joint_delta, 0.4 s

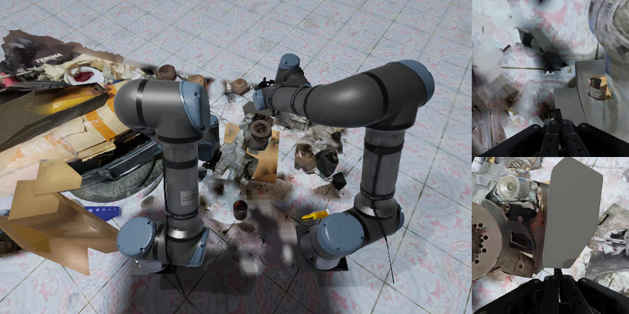R joints -69 -119 -101 -47 94 -57, 615 -182 280, 2 8 -100, 98 -20 0, 0. L joints -97 -126 -124 -30 91 -62, 412 123 114, -18 4 -98, 80 -58 -17, 0. Camera -175 -6 1206, 51 1 -86, -1 -100 -2

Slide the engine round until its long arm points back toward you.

R501489522489504477501 L494505493502491473500
